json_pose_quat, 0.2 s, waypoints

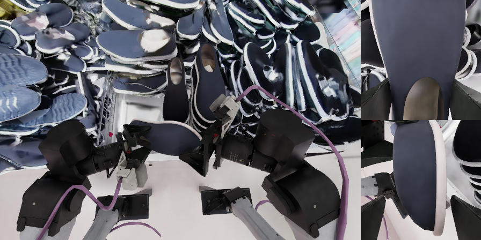R 181 -44 374, 40 84 -37, 69 -54 -49, 75. L 218 65 336, 31 -90 -31, -75 -3 -66, 57. Camera 109 -5 764, 35 -4 -94, -5 -100 3
{"right": {"position": [0.181, -0.044, 0.374], "rotation": [0.418, -0.794, -0.236, -0.373], "gripper": 0.075}, "left": {"position": [0.218, 0.065, 0.336], "rotation": [0.137, 0.435, -0.683, 0.570], "gripper": 0.057}}

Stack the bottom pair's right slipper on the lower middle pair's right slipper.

{"right": {"position": [0.188, -0.037, 0.372], "rotation": [0.420, -0.795, -0.220, -0.377], "gripper": 0.027}, "left": {"position": [0.218, 0.066, 0.336], "rotation": [0.137, 0.430, -0.684, 0.573], "gripper": 0.042}}
